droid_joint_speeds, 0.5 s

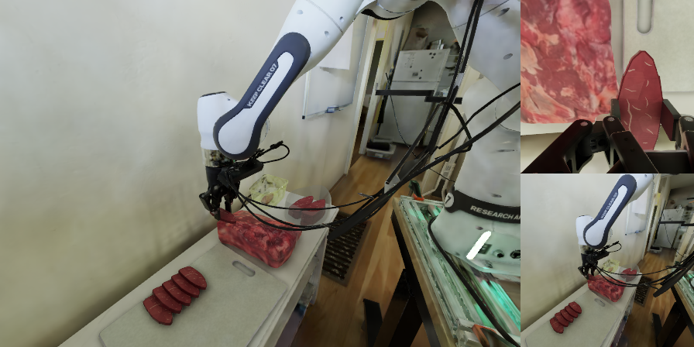R joints 11 38 -2 -108 1 146 27, 621 98 147, 0 -1 -100, 30 95 -1, 42. Camera 322 562 523, 33 -85 -41, -93 -36 1

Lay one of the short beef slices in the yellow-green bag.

[-0.19, -0.07, -0.17, -0.14, 0.19, 0.06, 0.32, 0.69]
